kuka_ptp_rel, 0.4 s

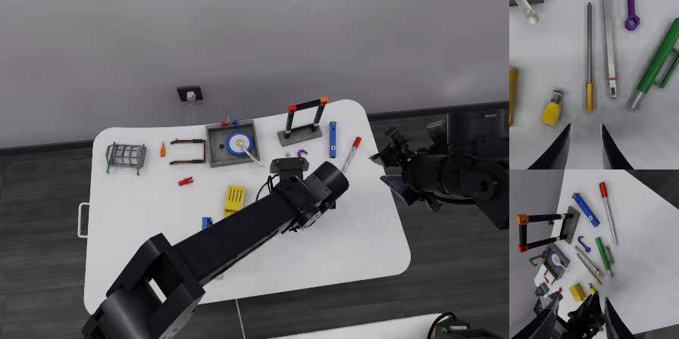R joints -3 76 48 -31 -21 56, 325 -262 189, 47 32 -83, -67 -49 -56, 44. L joints -57 139 107 -45 -16 -50, 310 -101 53, 30 -3 -95, -9 -100 0, 27. Camera 135 -7 743, 37 -5 -93, -13 -99 0

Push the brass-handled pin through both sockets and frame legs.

R: GRIP(43.1)
L: PTP_REL {A1 0.20, A2 0.04, A3 -0.04, A4 0.04, A5 0.09, A6 0.11}
L: GRIP(27.3)
